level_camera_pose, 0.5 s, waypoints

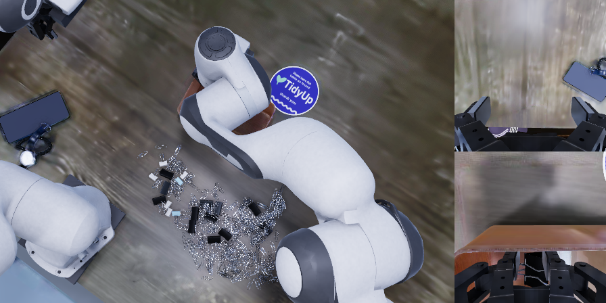R -19 1194 348, 0 100 1, 87 1 -49, 26. L -311 924 423, -3 100 0, -56 -2 -83, 85. Camera 1252, 0 99 17, 100 0 0
R495799337500600501587501451026 L422731356497600500444498417085

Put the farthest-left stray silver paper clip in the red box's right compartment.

R485780328500600500583500444026 L422731356498600500444498417085
